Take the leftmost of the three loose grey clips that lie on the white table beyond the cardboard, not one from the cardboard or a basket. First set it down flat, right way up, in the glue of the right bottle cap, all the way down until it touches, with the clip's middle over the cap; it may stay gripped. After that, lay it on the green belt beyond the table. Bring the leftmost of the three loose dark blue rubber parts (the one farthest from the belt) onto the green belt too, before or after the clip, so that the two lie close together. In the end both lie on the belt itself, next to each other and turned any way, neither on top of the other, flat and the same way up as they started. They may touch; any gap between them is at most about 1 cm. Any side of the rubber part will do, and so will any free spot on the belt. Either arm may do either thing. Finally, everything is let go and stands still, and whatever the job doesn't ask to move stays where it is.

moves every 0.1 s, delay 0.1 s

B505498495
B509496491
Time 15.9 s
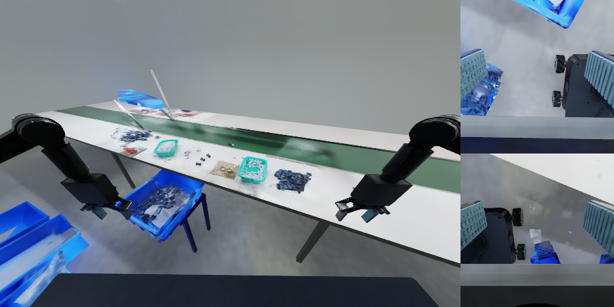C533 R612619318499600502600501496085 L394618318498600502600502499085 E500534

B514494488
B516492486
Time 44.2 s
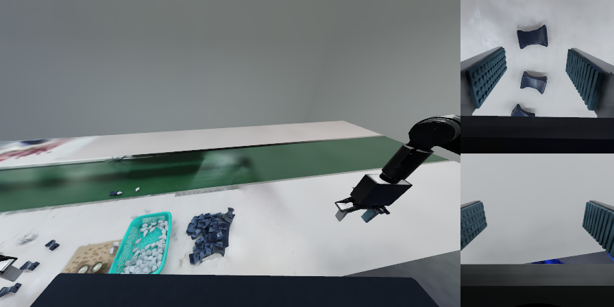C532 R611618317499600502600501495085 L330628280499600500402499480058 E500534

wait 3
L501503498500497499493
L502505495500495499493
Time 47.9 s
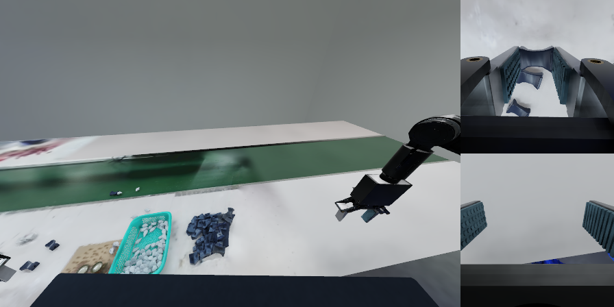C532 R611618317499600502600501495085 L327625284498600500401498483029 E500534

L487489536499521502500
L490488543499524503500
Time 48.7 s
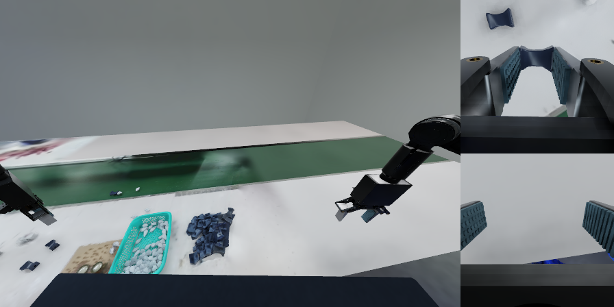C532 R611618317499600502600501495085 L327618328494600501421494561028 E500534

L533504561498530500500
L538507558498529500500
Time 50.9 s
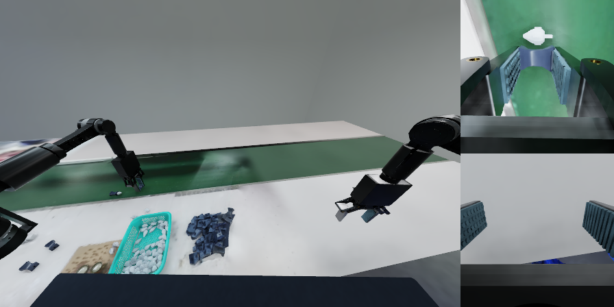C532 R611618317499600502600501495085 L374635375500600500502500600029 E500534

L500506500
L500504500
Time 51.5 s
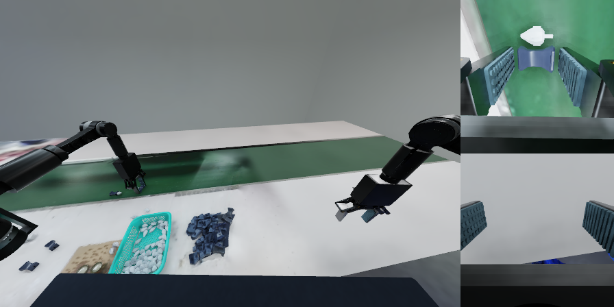C532 R611618317499600502600501495085 L374637376500600500503500600045 E500534

hold
hold
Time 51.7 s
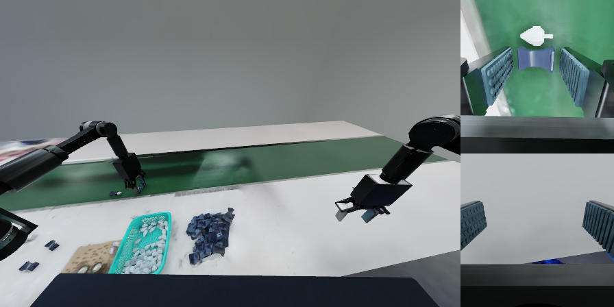C532 R611618317499600502600501495085 L374637375500600500503500600045 E500534

hold
L500494500
L500488500
L500486500500500500505
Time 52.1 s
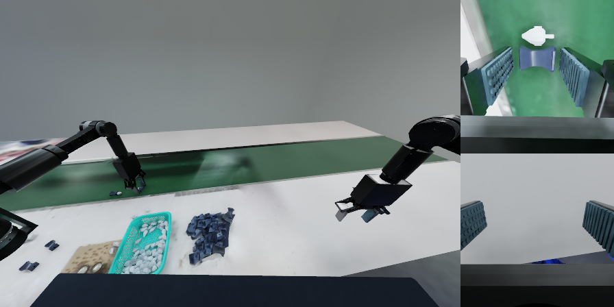C532 R611618317499600502600501495085 L374635375500600500502500600045 E500534

L500487500500500500505
L500486500
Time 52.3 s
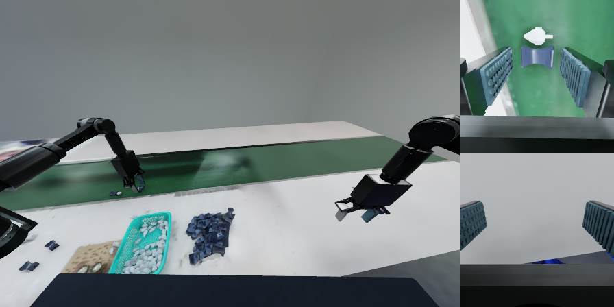C532 R611618317499600502600501495085 L374632375500600500502500600048 E500534

L500486500
L501486501
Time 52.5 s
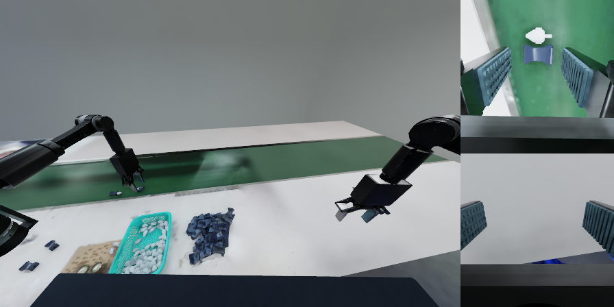C532 R611618317499600502600501495085 L374629375500600500502500600048 E500534

L501492501
L500492500
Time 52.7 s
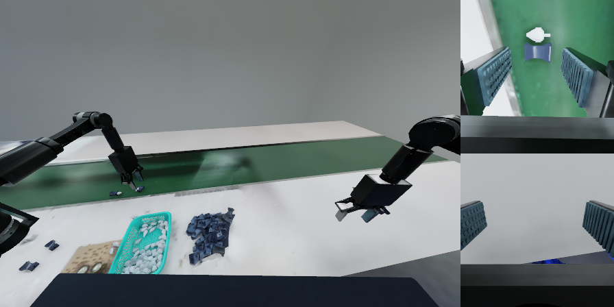C532 R611618317499600502600501495085 L374627375500600500502500600048 E500534

L500488500
L500486500
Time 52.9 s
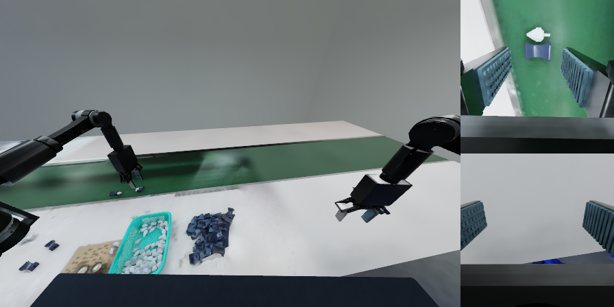C532 R611618317499600502600501495085 L374625375500600500502500600048 E500534

L500486500
L500488501
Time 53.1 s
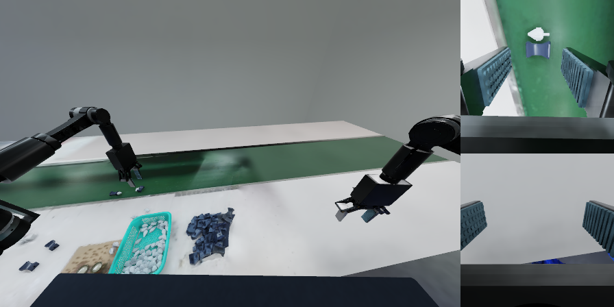C532 R611618317499600502600501495085 L374622375500600500502500600048 E500534

L501494501
hold
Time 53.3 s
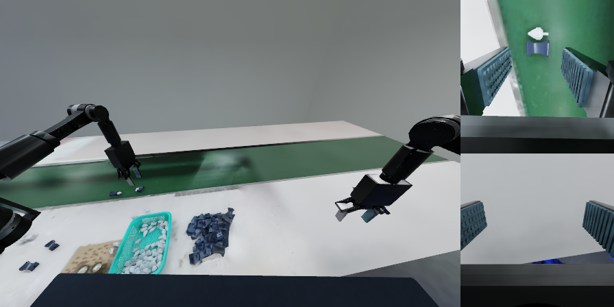C532 R611618317499600502600501495085 L374620375500600500502500600048 E500534

hold
hold
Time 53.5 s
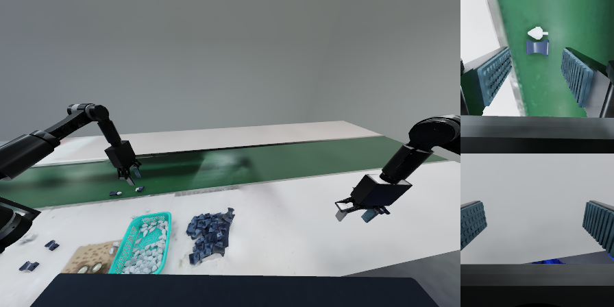C532 R611618317499600502600501495085 L374620375500600500502500600048 E500534

hold
hold
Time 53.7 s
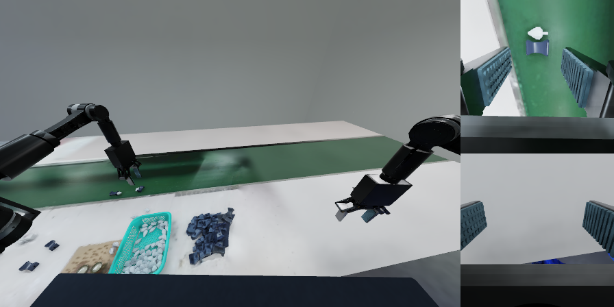C532 R611618317499600502600501495085 L374620375500600500502500600048 E500534

hold
hold
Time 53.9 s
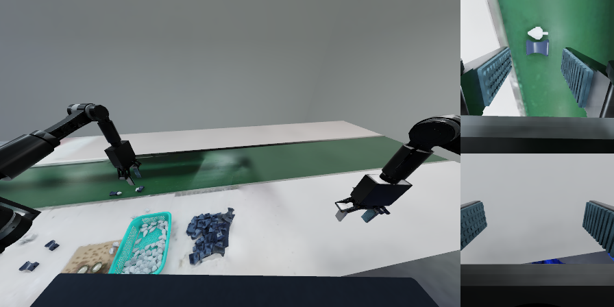C532 R611618317499600502600501495085 L374620375500600500502500600048 E500534

hold
hold
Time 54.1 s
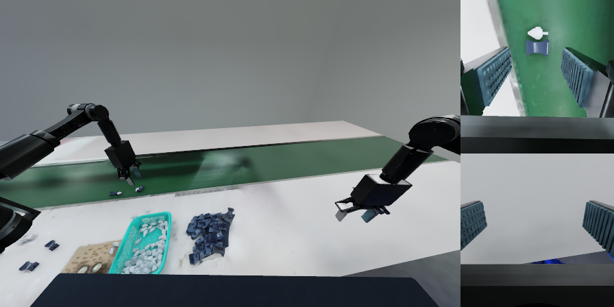C532 R611618317499600502600501495085 L374620375500600500502500600048 E500534

hold
hold
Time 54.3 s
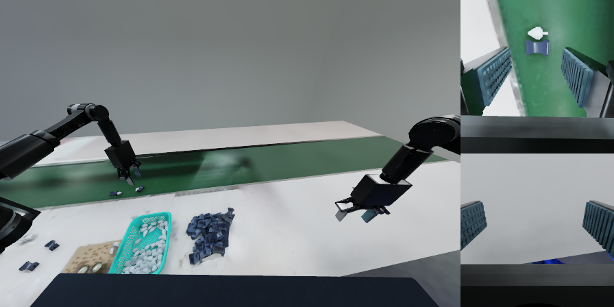C532 R611618317499600502600501495085 L374620375500600500502500600048 E500534

hold
hold
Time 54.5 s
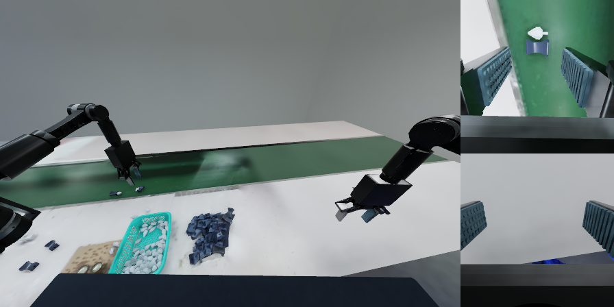C532 R611618317499600502600501495085 L374620375500600500502500600048 E500534

done
